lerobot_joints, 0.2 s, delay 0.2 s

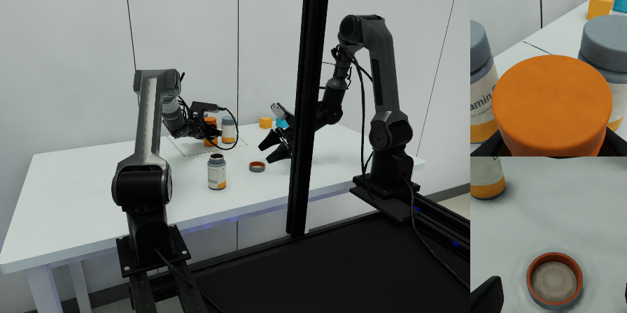R joints 6 109 -29 -76 -54 12, 266 -106 54, 24 80 -55, 97 -25 5, 84. L joints -21 141 -92 58 -32 -40, 529 -20 49, 55 -72 -41, -79 -61 0, 51. Camera -546 377 446, 83 -39 -40, -42 -91 0
{"right_j1.pos": 5.8, "right_j2.pos": 108.5, "right_j3.pos": -28.8, "right_j4.pos": -76.0, "right_j5.pos": -53.5, "right_j6.pos": 11.7, "right_grip.pos": 84, "left_j1.pos": -21.4, "left_j2.pos": 140.7, "left_j3.pos": -92.2, "left_j4.pos": 57.8, "left_j5.pos": -31.9, "left_j6.pos": -39.7, "left_grip.pos": 51}

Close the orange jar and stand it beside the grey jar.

{"right_j1.pos": 5.4, "right_j2.pos": 110.7, "right_j3.pos": -29.6, "right_j4.pos": -78.1, "right_j5.pos": -54.0, "right_j6.pos": 13.5, "right_grip.pos": 84, "left_j1.pos": -21.4, "left_j2.pos": 140.8, "left_j3.pos": -92.2, "left_j4.pos": 58.1, "left_j5.pos": -32.0, "left_j6.pos": -40.2, "left_grip.pos": 45}
